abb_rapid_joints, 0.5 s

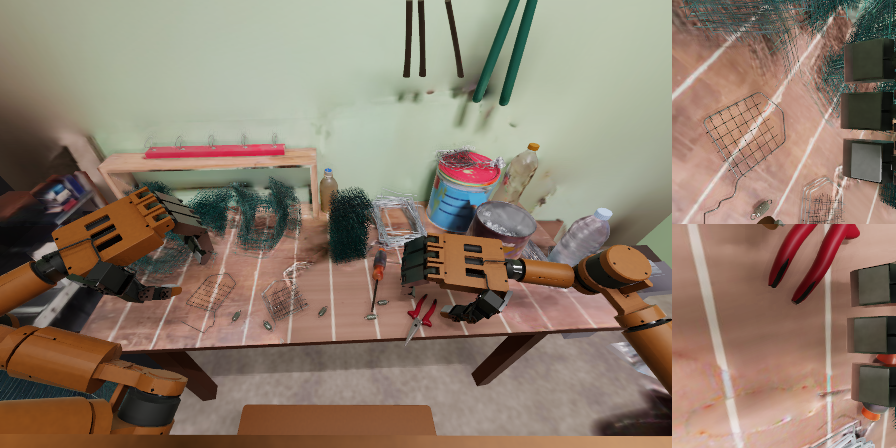R joints 128 -46 -117 -87 -46 -63 92, 439 -241 40, 8 -11 -99, -88 -48 -2, 63, tips -133 -47 136, -163 -118 132, -141 -148 130, -117 -173 118. L joints -107 -108 -165 124 -89 -123 -110, 421 329 170, 1 0 -100, 100 1 1, 61, tips -133 55 133, -154 125 130, -130 153 129, -103 176 117. Torso joints 390. Base. Head 0 43. Camera 84 2 627, 73 0 -68, 0 -100 0
T_ROB_R: MoveAbsJ [128.3,-46.0,-117.1,-87.4,-46.0,-63.2,92.2], vmax, fine, tool0;
T_ROB_R: g_MoveTo 62.6;
T_ROB_R: Set_thumb [-132.8,-46.9,136.2];
T_ROB_R: Set_index [-163.4,-118.4,131.6];
T_ROB_R: Set_middle [-141.0,-148.1,130.3];
T_ROB_R: Set_ring [-116.9,-173.5,117.6];
T_ROB_L: MoveAbsJ [-107.2,-107.7,-164.9,124.0,-89.2,-123.0,-110.0], vmax, fine, tool0;
T_ROB_L: g_MoveTo 61.0;
T_ROB_L: Set_thumb [-133.0,54.8,132.8];
T_ROB_L: Set_index [-153.8,125.3,129.6];
T_ROB_L: Set_middle [-129.5,152.9,128.7];
T_ROB_L: Set_ring [-102.5,175.6,117.5];
Set_torso [389.6];
Set_base [0.0,0.0,0.0];
Set_head [0.0,43.0];

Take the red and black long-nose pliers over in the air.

T_ROB_R: MoveAbsJ [131.0,-49.1,-119.0,-79.1,-45.0,-68.8,87.4], vmax, fine, tool0;
T_ROB_R: g_MoveTo 62.0;
T_ROB_R: Set_thumb [-132.7,-46.2,136.7];
T_ROB_R: Set_index [-163.1,-118.0,130.6];
T_ROB_R: Set_middle [-140.3,-147.5,130.4];
T_ROB_R: Set_ring [-116.4,-173.1,117.7];
T_ROB_L: g_MoveTo 60.6;
T_ROB_L: Set_thumb [-133.5,54.5,132.9];
T_ROB_L: Set_index [-153.3,124.8,129.8];
T_ROB_L: Set_middle [-130.1,153.4,128.6];
T_ROB_L: Set_ring [-102.0,175.0,117.6];
